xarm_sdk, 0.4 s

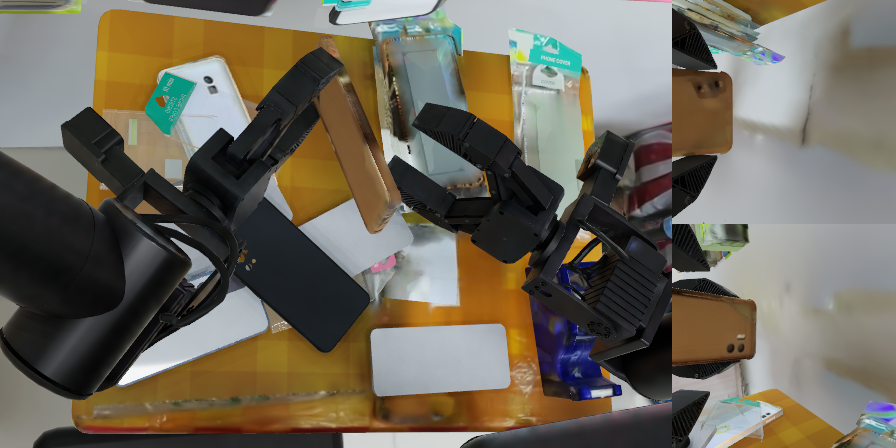R 384 -71 186, 59 80 -14, -17 -5 -98, 99. L 434 -11 178, 72 -68 -10, 17 4 98, 77. Camera 154 194 903, 19 -27 -94, -6 -96 27
right.set_servo_cartesian([384.1, -70.7, 186.2, -98.3, 6.2, -37.3])
right.set_gripper_position(816)
left.set_servo_cartesian([434.1, -11.1, 178.1, 95.5, 8.4, 47.5])
left.set_gripper_position(638)

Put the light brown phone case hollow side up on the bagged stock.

right.set_servo_cartesian([398.0, -40.3, 185.8, -97.9, 6.0, -37.0])
right.set_gripper_position(818)
left.set_servo_cartesian([434.1, -11.2, 178.3, 95.5, 8.3, 47.4])
left.set_gripper_position(548)
